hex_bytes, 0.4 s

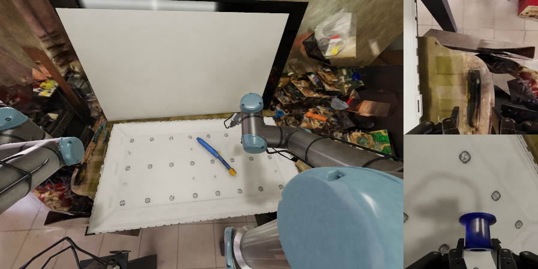R 294 658 435, 33 93 14, 55 -31 77, 40. L -501 672 274, 0 100 0, -100 0 -7, 48. Camera 751, 6 82 57, 100 -7 0

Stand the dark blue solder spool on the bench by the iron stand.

4EECC0ABC77B45F4B0FF980080080080080080074B
